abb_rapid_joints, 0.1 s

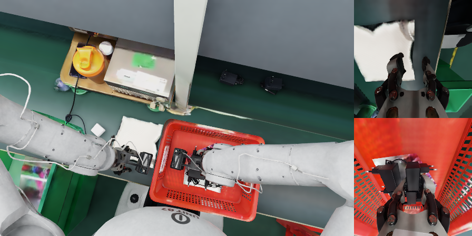R joints 25 -80 -55 -118 2 10 30, 247 -61 36, 1 14 -99, 100 0 1, 31. L joints 155 52 -102 -129 34 8 -13, 182 198 23, -1 -30 -95, -100 2 1, 45. Camera 229 30 897, 17 4 -98, 23 -97 0
T_ROB_R: MoveAbsJ [25.1,-80.2,-55.3,-117.8,2.1,9.8,30.3], vmax, fine, tool0;
T_ROB_R: g_MoveTo 31.2;
T_ROB_L: MoveAbsJ [154.9,51.7,-102.0,-128.9,34.1,8.4,-12.7], vmax, fine, tool0;
T_ROB_L: g_MoveTo 44.7;

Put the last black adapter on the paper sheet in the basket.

T_ROB_R: MoveAbsJ [25.0,-80.3,-55.1,-117.8,2.1,9.9,30.5], vmax, fine, tool0;
T_ROB_R: g_MoveTo 45.3;
T_ROB_L: g_MoveTo 45.2;
